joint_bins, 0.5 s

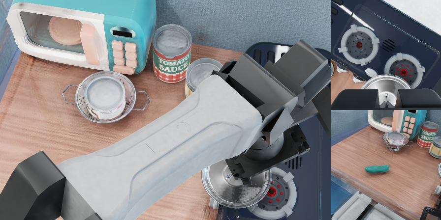R joints -36 101 84 -57 2 19, 287 -198 97, 20 -19 -96, -82 -57 -6, 1. Camera -11 -161 793, 47 10 -88, 21 -98 0

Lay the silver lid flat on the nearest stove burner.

115 149 158 115 122 63 0
